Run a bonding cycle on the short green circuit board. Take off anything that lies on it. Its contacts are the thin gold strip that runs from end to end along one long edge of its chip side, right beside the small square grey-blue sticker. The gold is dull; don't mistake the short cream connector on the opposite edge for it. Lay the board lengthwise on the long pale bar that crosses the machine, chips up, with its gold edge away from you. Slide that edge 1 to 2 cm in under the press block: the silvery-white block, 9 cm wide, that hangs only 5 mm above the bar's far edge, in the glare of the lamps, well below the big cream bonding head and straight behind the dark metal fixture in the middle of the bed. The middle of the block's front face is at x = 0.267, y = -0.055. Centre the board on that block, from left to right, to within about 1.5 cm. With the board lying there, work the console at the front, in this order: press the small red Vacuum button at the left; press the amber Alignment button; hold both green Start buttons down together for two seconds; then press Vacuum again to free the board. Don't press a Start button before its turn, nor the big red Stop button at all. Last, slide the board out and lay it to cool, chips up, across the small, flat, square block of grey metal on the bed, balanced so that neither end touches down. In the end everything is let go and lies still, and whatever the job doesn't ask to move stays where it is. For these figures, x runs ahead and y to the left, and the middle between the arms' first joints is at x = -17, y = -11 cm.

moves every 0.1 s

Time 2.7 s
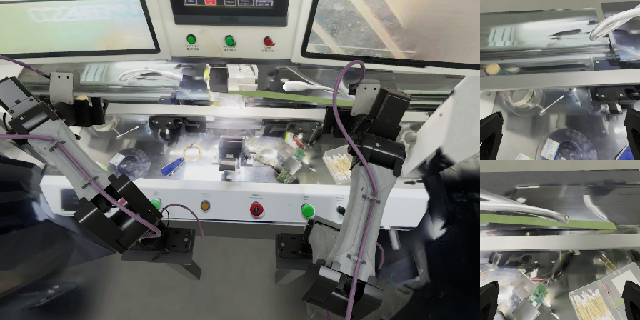C561 R568638361504555584600501495090 L400638370505554584600500494090

R494514497493496498482
R489528493487492496482
R490528493487492496490
R487535490484490495500
R486539488481488494500
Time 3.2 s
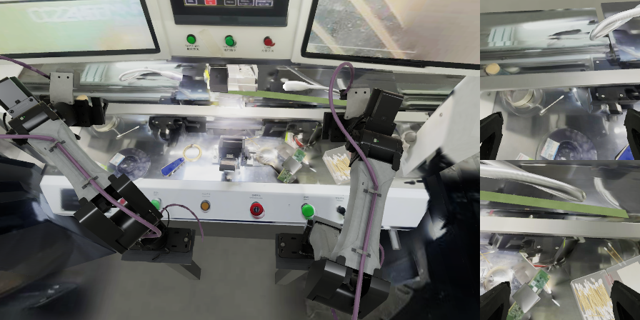C561 R565646360499564577600498503073 L400638370504554584600500494090

R482544485479485493500
R483547484477484492500
R483548482477484491500
R484547482477483490500
R485546482478483490500
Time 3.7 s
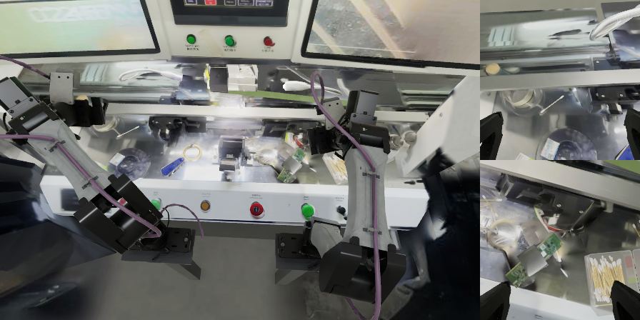C561 R557662357491582556597494524073 L400638370504554584600500494090

R486544482478483490500
R486543482478482490500
R487542481479481490500
R487541481479481490500
R488540480480481490500
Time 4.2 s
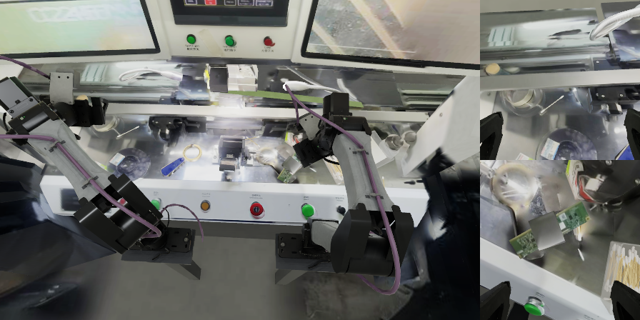C561 R551678353490594532588493547073 L400638370504554584600500494090

R488539481480481489500
R489539481480480489500
R490541487480480489500
R491542492481480490500
R495530495486486493500
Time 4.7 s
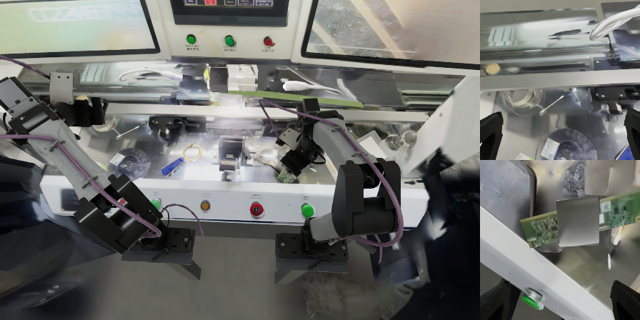C561 R545694351496600507573498568073 L400638370504554584600500494090

R498521505491490495500
R501514511495493497500
R500514516496494497500
R500508514497495498500
R500504513499497499500
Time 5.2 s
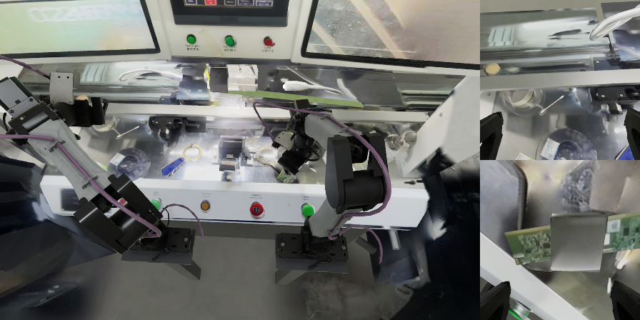C561 R545701356499600501569500573073 L400638370504554584600500494090

R500502511
R501502510
R501503508497498499500
R501502507497498499500
R502502507497498499500
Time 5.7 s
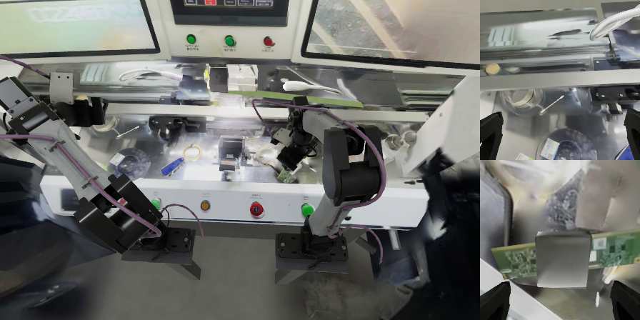C561 R544703360499600502568499574073 L400638370504554584600500494090

R502502506
R503502505
R503501502
R503499499
R503499498
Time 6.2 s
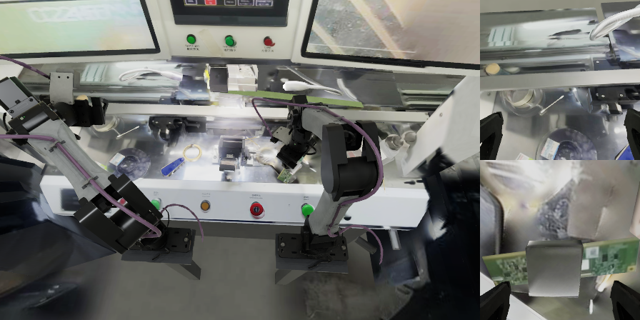C561 R545704362499600502567499574073 L400638370504554584600500494090

R502498498
R502499498
R503499497497500499500
R503499497497500499500
R503499497497500499500
R502499496497500499500
R502499496496500500500
R502499496496500500500
R502499496496500500500
R502499496496500500500
R502499495496500500500
R502499495496499500500
R501499494497499500500
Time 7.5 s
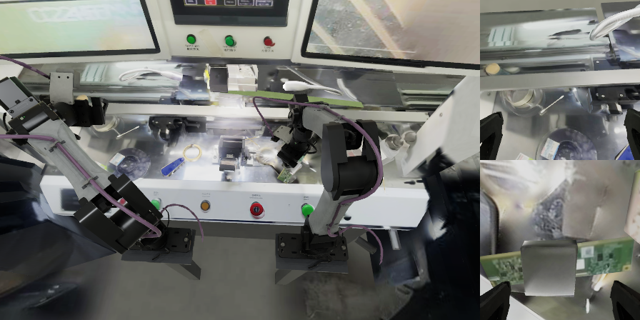C561 R545704363500600502567499574073 L400638370504554584600500494090

R500500494497499500500
R500500495
R500500495
R500500495
R500500495
R500500495
R500500496
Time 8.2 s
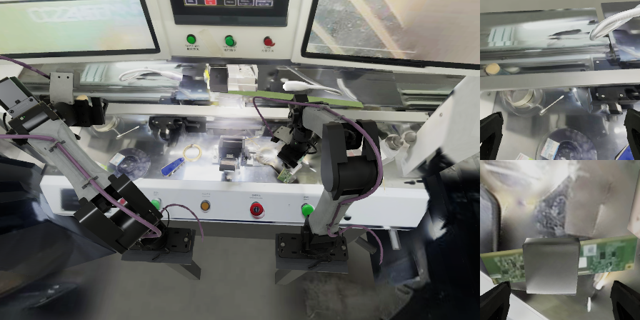C561 R545704362500600500567500574073 L400638370504554584600500494090

R500500497
hold
hold
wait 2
R498505499500502500500
R497511497500503500500
